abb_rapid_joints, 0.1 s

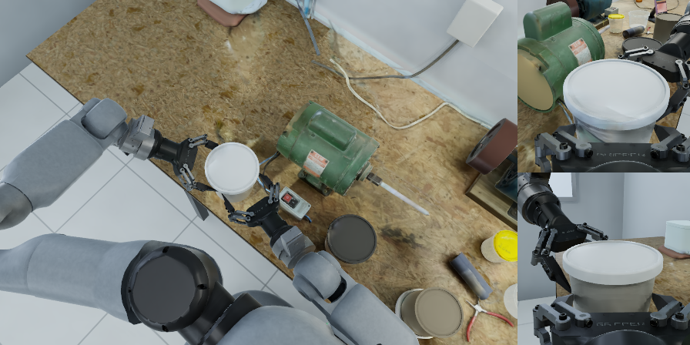R joints -40 81 -57 100 29 -15 10, 250 355 133, 25 94 -23, 97 -26 0, 98. L joints 147 -34 -83 -97 -45 -18 68, 245 402 134, 41 -75 -52, -88 -48 0, 98. Camera 26 109 1034, 28 23 -93, 64 -77 0
T_ROB_R: MoveAbsJ [-39.7,80.6,-56.8,99.5,29.3,-15.3,10.4], vmax, fine, tool0;
T_ROB_R: g_MoveTo 97.7;
T_ROB_L: MoveAbsJ [146.8,-34.1,-82.8,-97.2,-45.3,-17.6,67.8], vmax, fine, tool0;
T_ROB_L: g_MoveTo 98.2;

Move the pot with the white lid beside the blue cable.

T_ROB_R: MoveAbsJ [-38.8,82.6,-57.5,97.3,29.9,-14.1,10.4], vmax, fine, tool0;
T_ROB_R: g_MoveTo 58.2;
T_ROB_L: MoveAbsJ [146.0,-33.3,-81.8,-95.4,-46.6,-19.5,69.2], vmax, fine, tool0;
T_ROB_L: g_MoveTo 58.5;
